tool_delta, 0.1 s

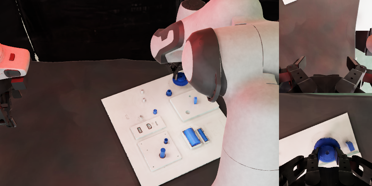R 157 892 740, 0 100 2, 100 -1 6, 31. L -324 672 440, 3 100 -3, 9 -3 -100, 85. Camera 961, 0 81 59, 100 0 0

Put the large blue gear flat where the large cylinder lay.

R432527469501497508469
